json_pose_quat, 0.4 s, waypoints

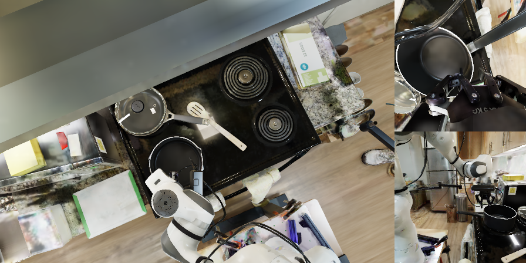R 435 277 166, 5 -2 -100, -91 41 -6, 45. Camera 452 177 1271, 13 -6 -99, -41 -91 0
{"arm": {"position": [0.435, 0.277, 0.166], "rotation": [0.017, -0.542, 0.840, -0.023], "gripper": 0.045}}

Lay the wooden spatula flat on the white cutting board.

{"arm": {"position": [0.418, 0.208, 0.205], "rotation": [0.029, -0.500, 0.865, -0.017], "gripper": 0.044}}
